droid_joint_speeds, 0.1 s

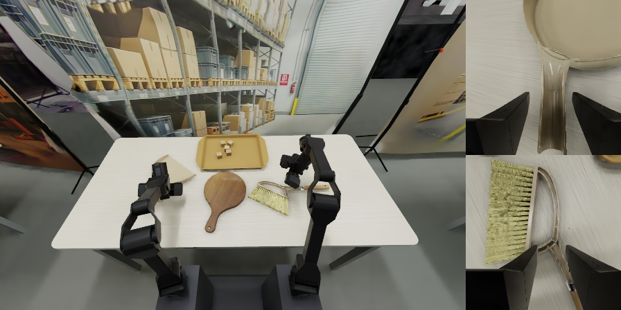R joints -10 122 109 -77 -17 -76, 413 -249 106, 5 29 -96, 91 -40 -7, 30. L joints 14 96 56 -18 -18 10, 374 371 68, 42 42 -80, 24 -91 -35, 46. Camera -99 7 836, 68 1 -74, 0 -100 -2

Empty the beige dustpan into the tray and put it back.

[0.00, 0.00, 0.00, 0.00, 0.00, 0.00, 0.65, -0.07, -0.15, 0.38, -0.71, -0.12, -0.23, 0.46]
